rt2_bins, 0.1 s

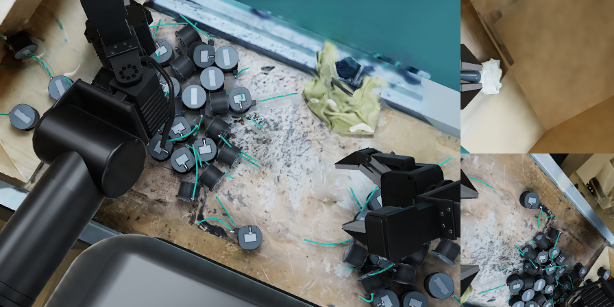R 281 -88 129, -11 62 -78, 81 51 29, 72. L 423 328 76, 66 62 -42, 68 -73 0, 14. Camera 160 22 898, 14 6 -99, 40 -92 0

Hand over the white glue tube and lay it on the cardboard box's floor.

0 128 128 128 128 128 128 83 128 128 128 129 128 127 255
